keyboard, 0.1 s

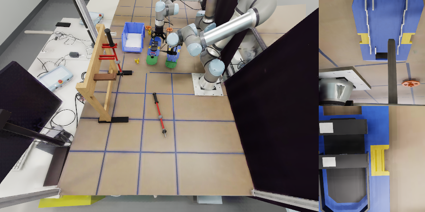R 18 801 1135, -1 100 -3, 99 1 -14, 86. L 151 700 983, 17 63 76, -97 0 23, 72. Camera 914, 3 88 47, 100 -3 0

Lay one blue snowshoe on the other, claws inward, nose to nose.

L> x40
